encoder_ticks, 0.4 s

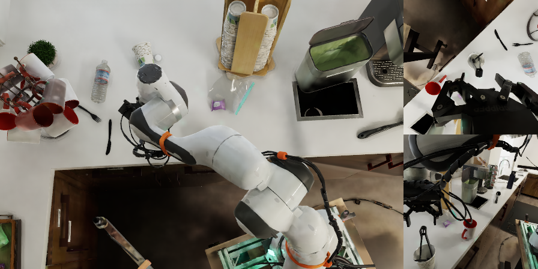R joints 37 24 -12 -93 11 117 81, 594 317 246, -3 9 -100, 87 49 2, 84. Camera 134 305 1517, 26 -10 -96, -34 -94 0
2467,2316,1909,987,2169,3377,2972,84

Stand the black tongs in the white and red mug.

2469,2326,1909,975,2172,3400,2969,44
